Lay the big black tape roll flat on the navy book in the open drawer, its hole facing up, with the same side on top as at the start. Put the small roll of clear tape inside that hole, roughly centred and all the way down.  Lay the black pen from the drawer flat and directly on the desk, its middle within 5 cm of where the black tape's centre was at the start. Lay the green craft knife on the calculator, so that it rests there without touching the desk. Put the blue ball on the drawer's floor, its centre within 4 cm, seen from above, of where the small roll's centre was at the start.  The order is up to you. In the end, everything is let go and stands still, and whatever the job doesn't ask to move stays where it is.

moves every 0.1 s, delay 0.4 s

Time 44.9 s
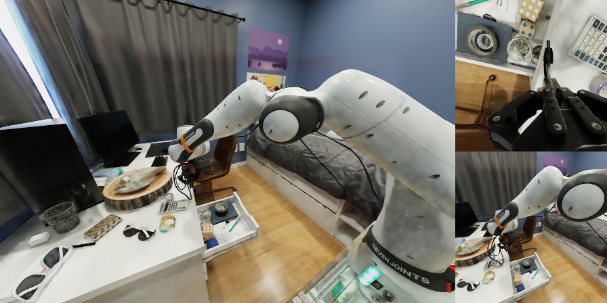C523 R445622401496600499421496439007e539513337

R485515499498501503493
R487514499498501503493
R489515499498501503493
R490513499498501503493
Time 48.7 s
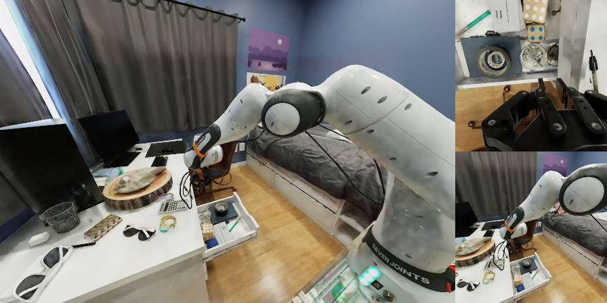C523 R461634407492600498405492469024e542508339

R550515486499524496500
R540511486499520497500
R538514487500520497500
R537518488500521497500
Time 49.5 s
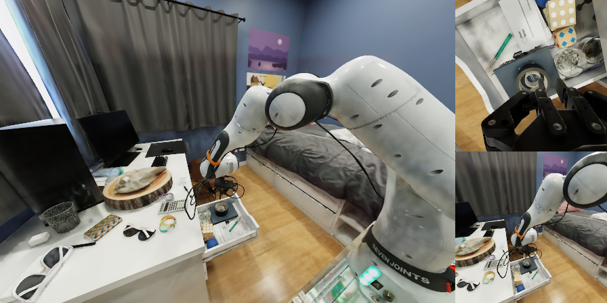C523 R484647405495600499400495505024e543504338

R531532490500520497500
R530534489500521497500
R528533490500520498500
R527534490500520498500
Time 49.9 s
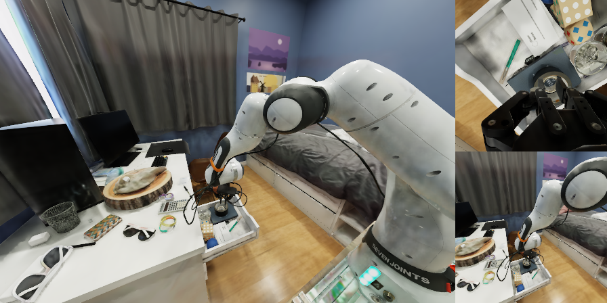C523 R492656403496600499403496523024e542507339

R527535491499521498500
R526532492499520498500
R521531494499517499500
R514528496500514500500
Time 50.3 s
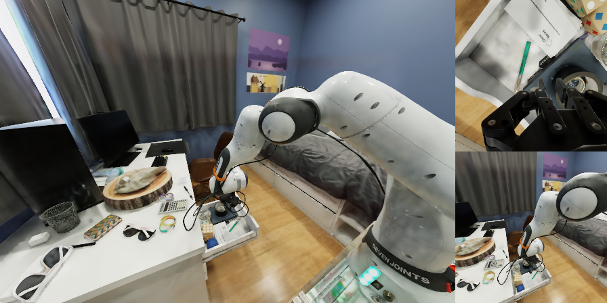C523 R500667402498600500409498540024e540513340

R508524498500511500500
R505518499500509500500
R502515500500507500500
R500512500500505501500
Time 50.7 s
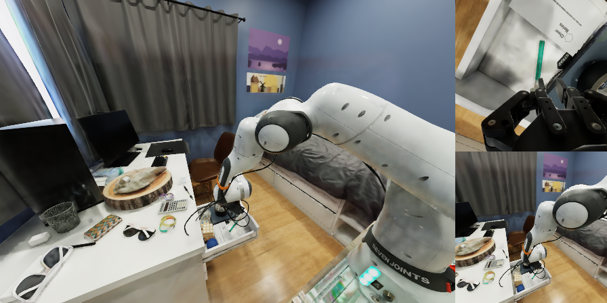C523 R508678399500600500416500555024e539520342

R499510500500504501500
R499509500500504501500
R499508501500503500500
R499507501500503500500
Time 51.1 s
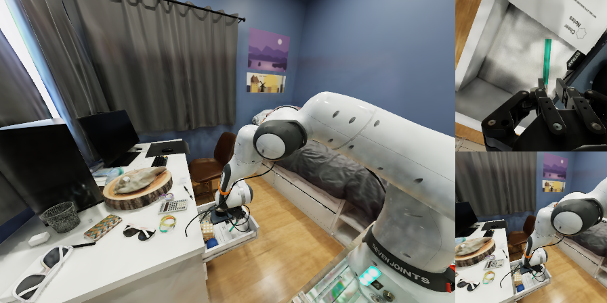C523 R510686399501600500420501560024e538526343

R499507500500503500500
R500505500500503500500
R500502500500503500500
R499499500499503500500
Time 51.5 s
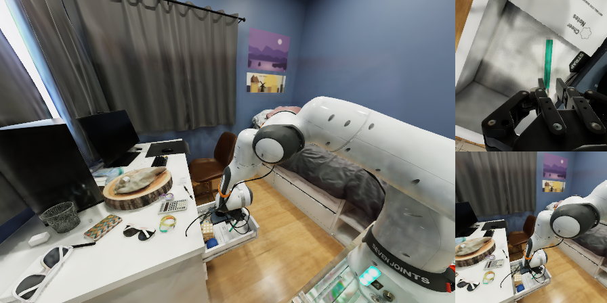C523 R510689399500600500420500560024e538529344

R499497500499503501500
R499496500499503501500
R500497500499503500500
R500496499
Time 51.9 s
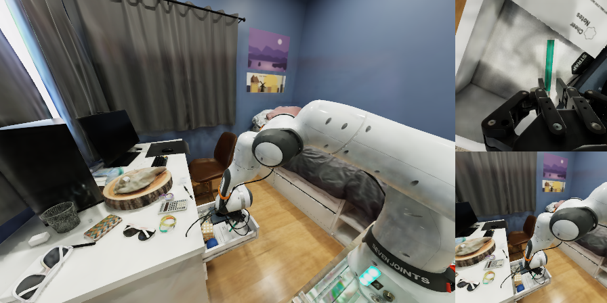C523 R511691399501600500420500560024e538531344

R500496498
R500497498
R500497498
R500497498
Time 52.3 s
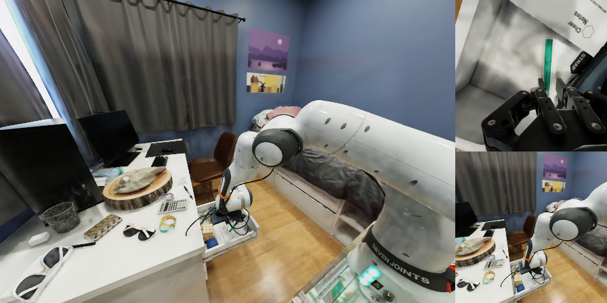C523 R510691400500600500421500562024e538531345

R501497498
R501497497
R502498497
R502498498
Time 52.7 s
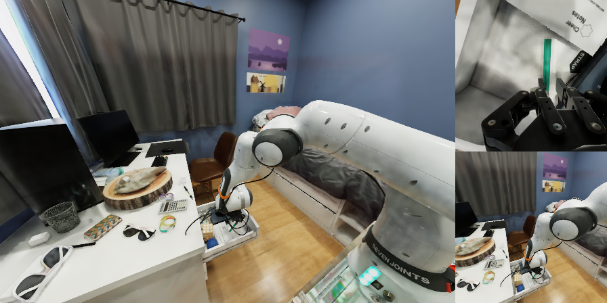C523 R510691400500600500422500563024e538531345

R503499498
R503499499
R503499499
R502499499
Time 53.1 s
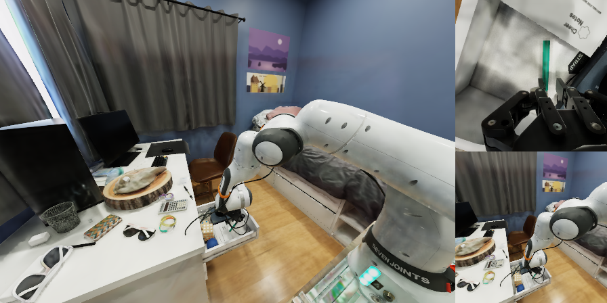C523 R510690399500600500422500562024e538530345

hold
hold
hold
hold
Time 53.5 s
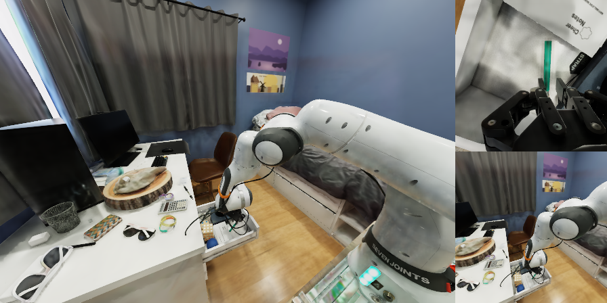C523 R510690399500600499422501562024e538530345

hold
R501502501
R503503501501498500500
R502507502
R501509503
R499512505
R498512505
R499515504
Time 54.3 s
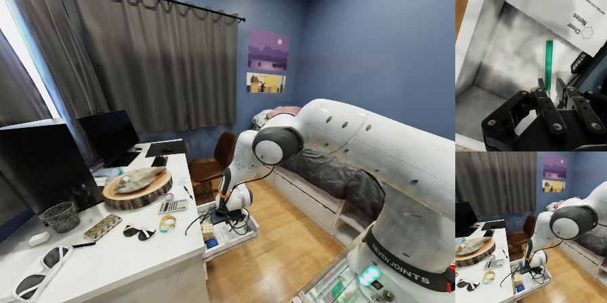C523 R511690398501600499422501562024e538530345

R498517505
R497516505
R496516505
R496515505
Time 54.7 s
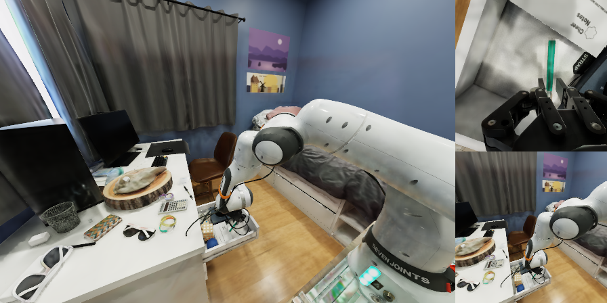C523 R511691398501600499421502562024e538530345

R495514506
R495513506
R494512507
R494511507
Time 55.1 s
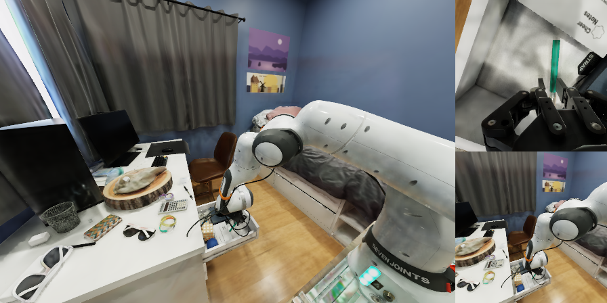C523 R512692398502600498421503561024e538531345

R494511508502499502500
R494511508502499502500
R495510507
R497508505
R498505503
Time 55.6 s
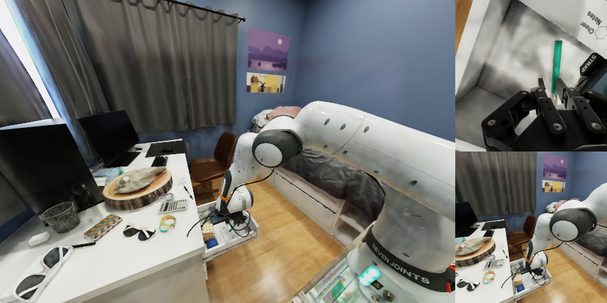C523 R512693397502600498421503561024e538532345

R499501502
hold
hold
hold
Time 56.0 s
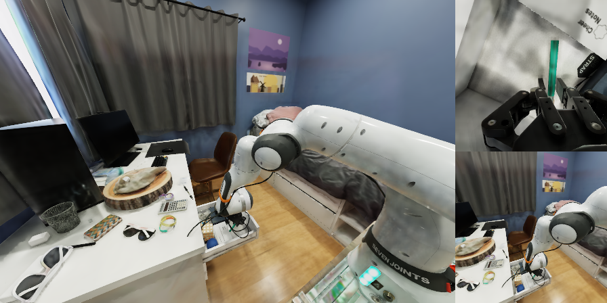C523 R511695399501600500421501561024e538534345

hold
hold
hold
hold
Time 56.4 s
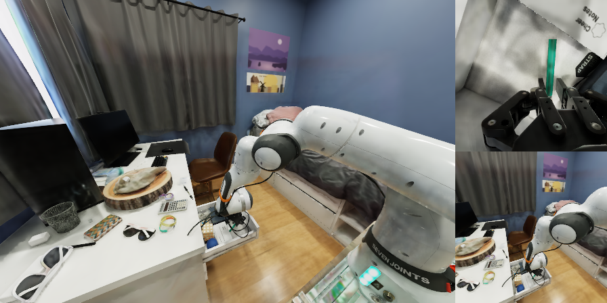C523 R511695399500600500421500561024e539535346

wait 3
R501500499499500500476
R501500499499500500476
R501500498499501500479
R501500498499501500490
R501500498499501500493
R501500498499500500493
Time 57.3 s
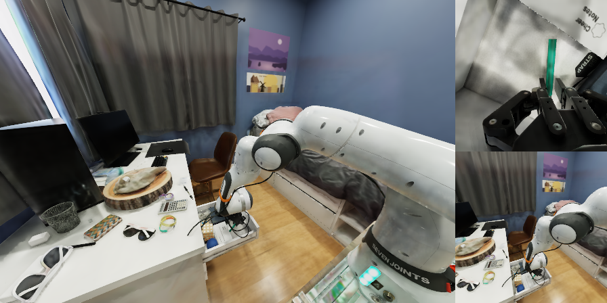C523 R511695400500600500420500561016e539535346

R501500498499500500493
R501500498
R501500498
R501500498
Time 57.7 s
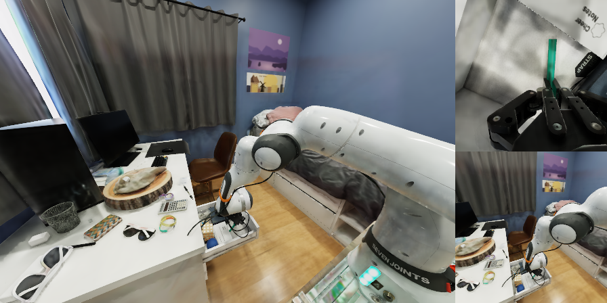C523 R511695400500600500421500561008e539534346

R501500498
R500493497
R499486495
R499470495
R498455496
R497445498
R498440499
R501452498
R503467498
R505480498
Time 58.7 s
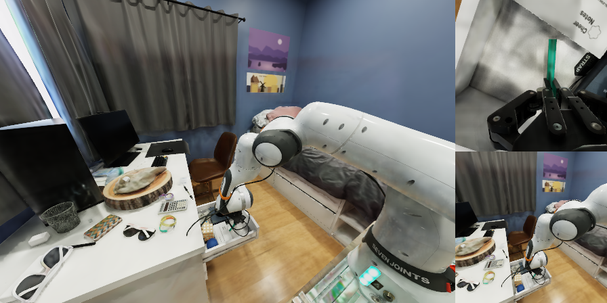C523 R511691399500600499421500561008e539531346

R505488499502499498493
R504490501503499498493
R502490502503499498493
R500490503503499499493
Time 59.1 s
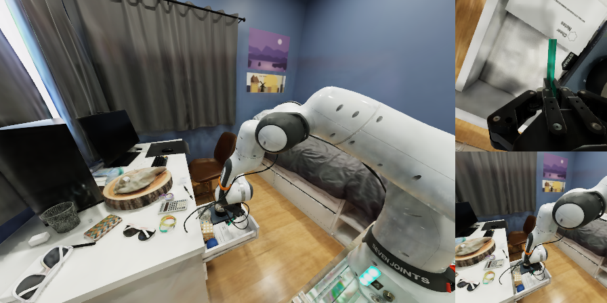C523 R509681398498600498421500561008e540521345

R499491502
R499495502
R500498502
R501501502
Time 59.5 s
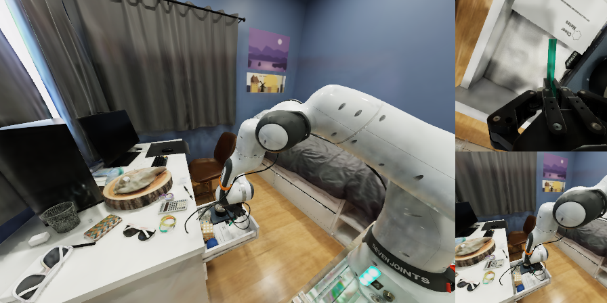C523 R511679398500600499420501560008e540520343

R501502502
R500502501
R499502501
R499502501
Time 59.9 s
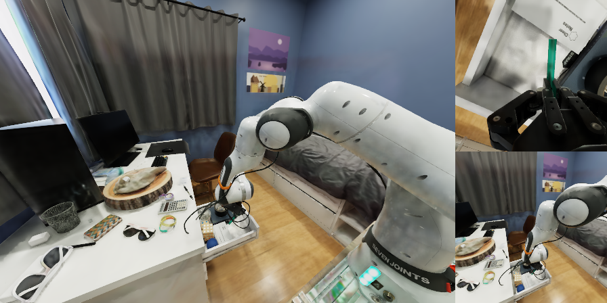C523 R510677398500600500420500560008e540518342

R499502501
R499502501
R499502500
R499502500
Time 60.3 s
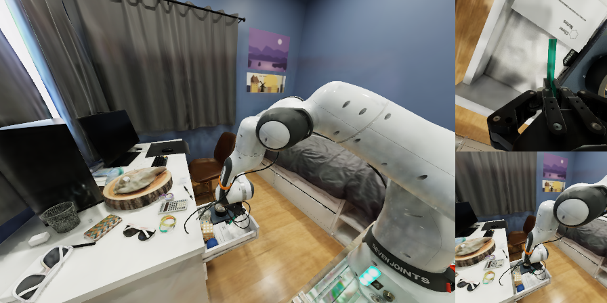C523 R511677398500600500420500561008e540518342

R492488499500502500493
R486475498500504500493
R476454497500506500493
R470437493499507500493
R469426489498508499493
R470422485497509499493
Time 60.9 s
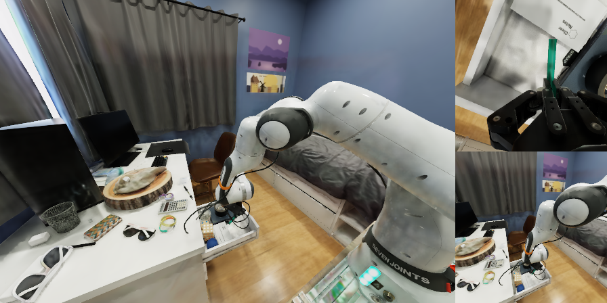C523 R510677398500600500421500562008e540517341

R471423483497509499493
R471427482497510499493
R467433481497510499493
R462439480497510499493
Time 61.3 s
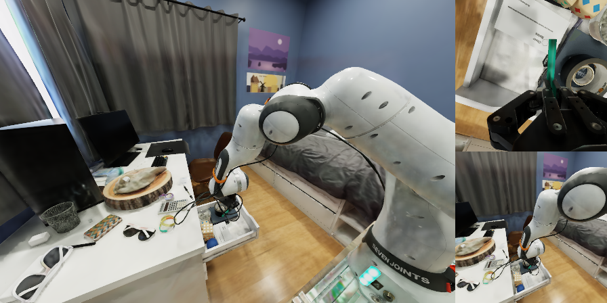C523 R498659399499600503427498568008e539508333

R461451480497509499493
R460461483497508499493
R461469485498508499493
R472480491498505498493
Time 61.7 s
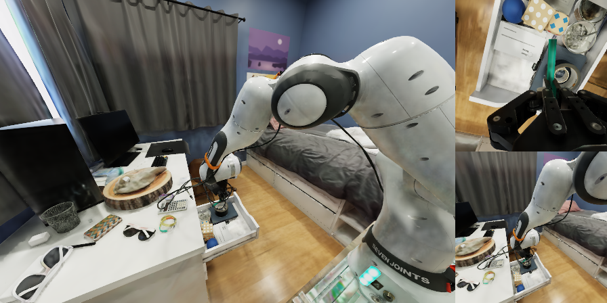C523 R488641396499600502433498574008e541498325

R470484491498505498493
R466486490498505498493
R459486489499505498493
R466491492499504498493
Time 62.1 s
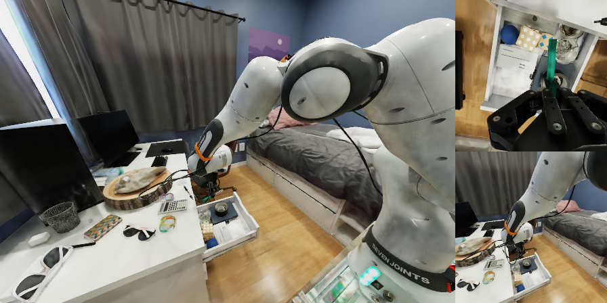C523 R475628390499600501440498580008e542494319

R463495491500504498493
R461498491500504498493
R455498490500504498493
R463499492500503498493
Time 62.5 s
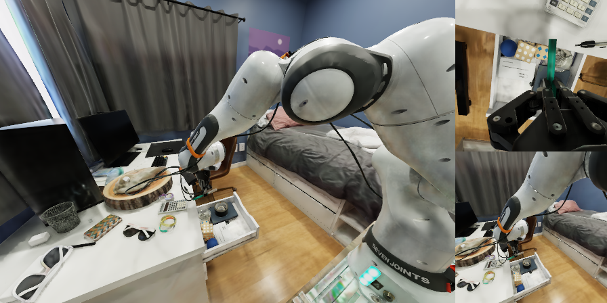C523 R467624387498600500444499583008e541495318

R461499491499503498493
R458499489499504498493
R453499488499504498493
R461500490499503498493
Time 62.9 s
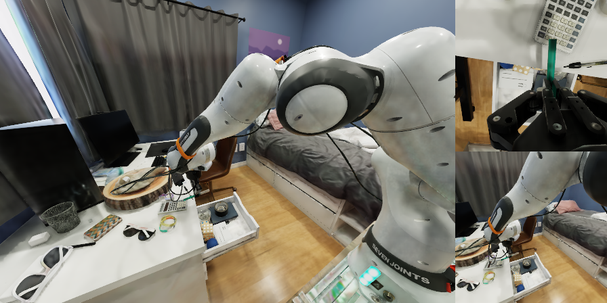C523 R455622383498600500449499586008e538500317

R459502489499503498493
R460504489499504498493
R459504489499504499493
R463504491499503499493
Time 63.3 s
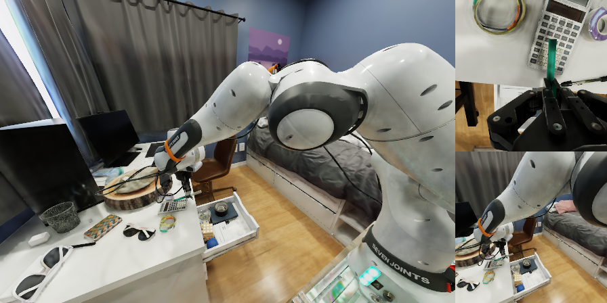C523 R444620380499600500453499588008e535506316

R472510494
R479514497
R485517498
R488516498
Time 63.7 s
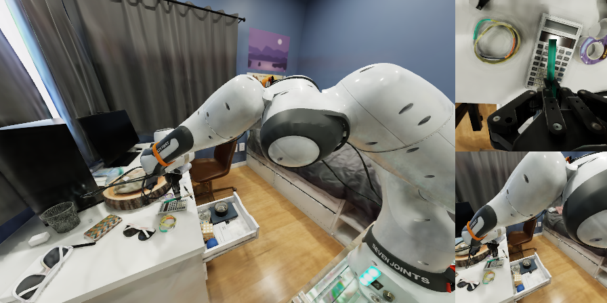C523 R434620376499600501458499591008e532513317

R489513497
R491508496
R492507496
R494507495497499500493
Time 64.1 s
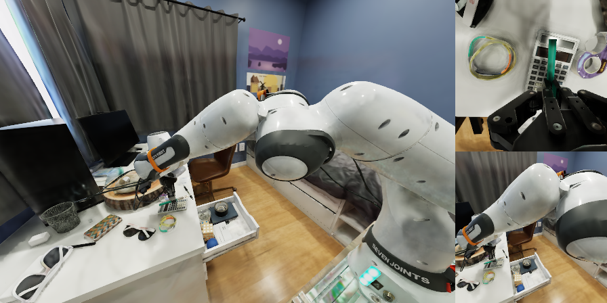C523 R430625376500600502459498591008e530520318

R495506495497499500493
R495506495497499500493
R494506496
R494504496497499500517
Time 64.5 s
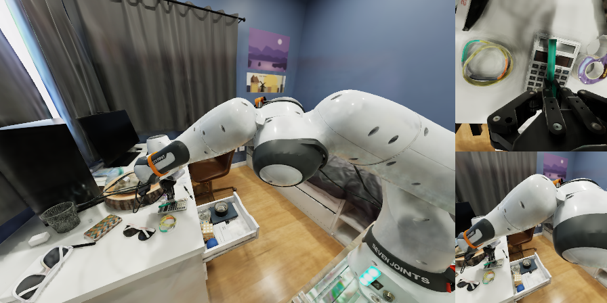C523 R429627376500600502459498591008e530523319

R494503496497499500517
R494502496497499500516
R495501495497499500506
R496501495497499500500
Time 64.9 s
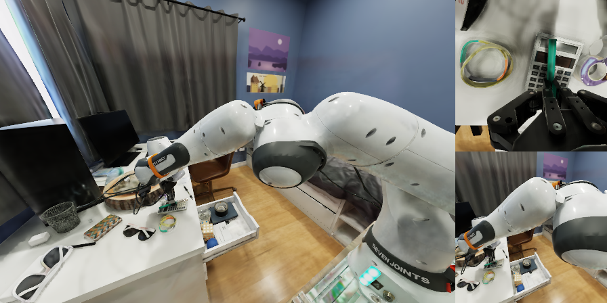C523 R429629376500600502459498591008e529524319

R496501496
R497501497
R498501498
hold
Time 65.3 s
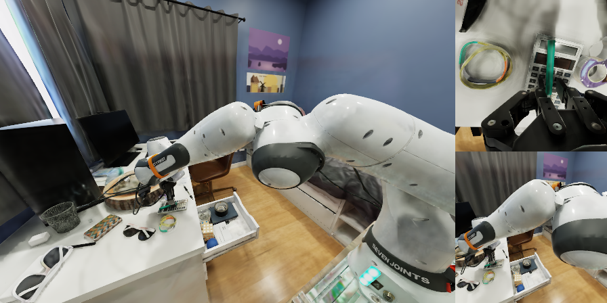C523 R429629375500600501459499591024e529525320

hold
hold
hold
hold
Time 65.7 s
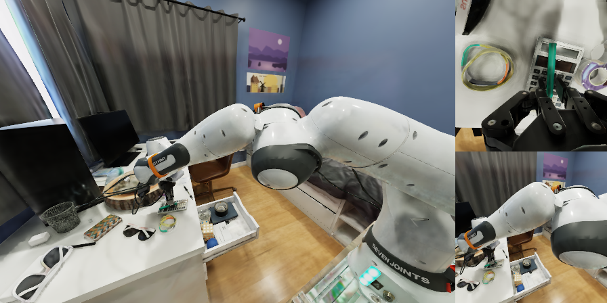C523 R428629375500600500458500591024e529526321

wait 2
R500493499
R500486500
R508482501500497500536
R516479502500495500536
R533483505501488501533
R547487506501483502523
R549492503502483502514
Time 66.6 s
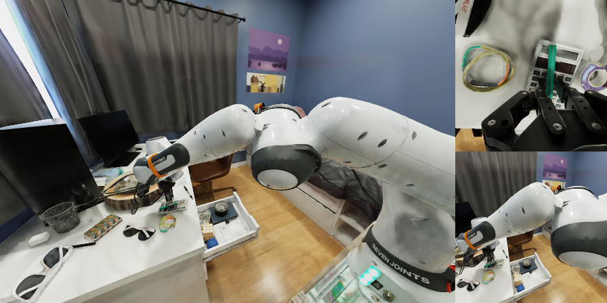C523 R427628375500600500458500591026e529526321

R555494498501482501505
R558494494501481502500
R555494493501482502500
R558494493501480502500
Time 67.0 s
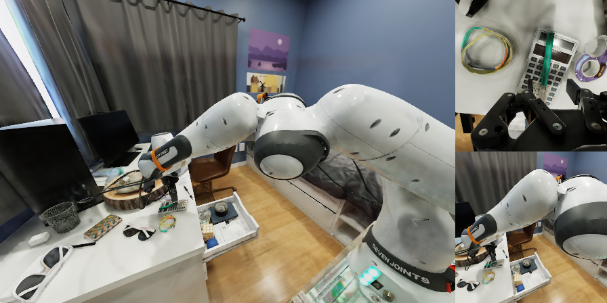C523 R432625379498600500449498586058e531519320

R560493494501479503500
R556493494501480503500
R558494493501479503500
R558495494501477503500
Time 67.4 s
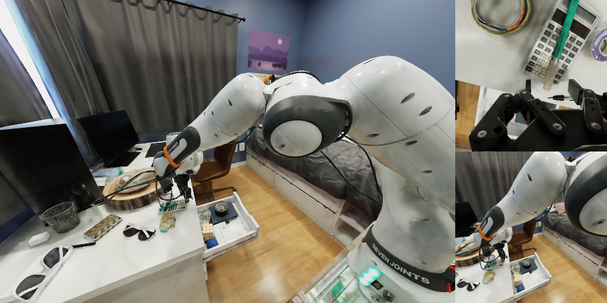C523 R444625382496600501435497576060e535507319

R550495493501481503500
R550498492501479504500
R550501491502476504500
R549507489502473505500
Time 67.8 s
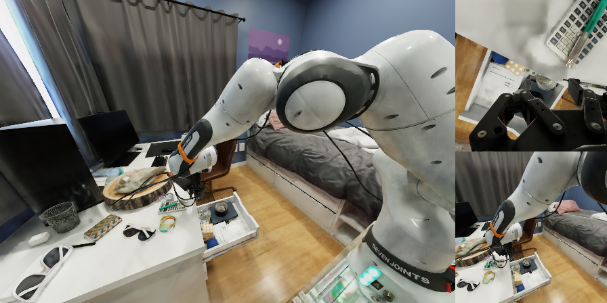C523 R457626383493600501422494562060e540498319

R548511488502472505500
R544517485502471505500
R539522483503471505500
R531529479503471505500
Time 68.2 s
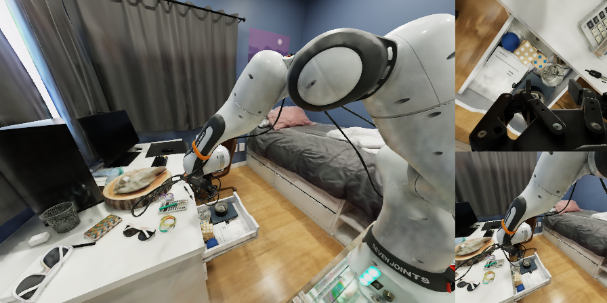C523 R469627384490600500411491545060e545491322

R524533477503472505500
R517525482503479503500
R511529483503481503500
R506534483504480503500
